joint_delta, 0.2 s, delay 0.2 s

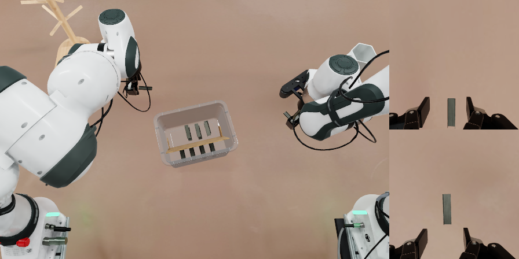R joints 45 7 -11 -159 13 166 -14, 318 -325 31, -1 1 -100, 59 -81 -2, 55. L joints 96 -42 -129 -122 -51 137 -84, 468 239 27, -2 0 -100, 100 -7 -2, 56. Camera -93 20 1037, 36 1 -93, -1 -100 -1

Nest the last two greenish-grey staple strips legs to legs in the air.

R491535515511515524487501 L513488484499482522524499
